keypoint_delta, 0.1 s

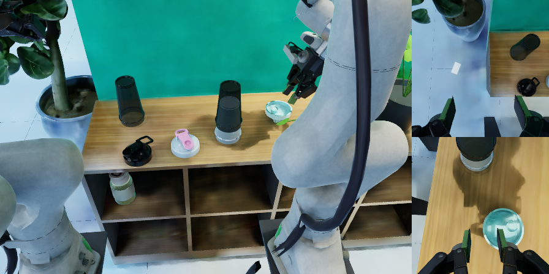R 277 671 913, -48 87 -7, -21 -3 98, 42. L -445 401 744, -5 86 50, 99 -1 11, 88. Camera 1092, 0 68 73, 100 0 0

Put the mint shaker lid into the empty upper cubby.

R517519510497495488493497497
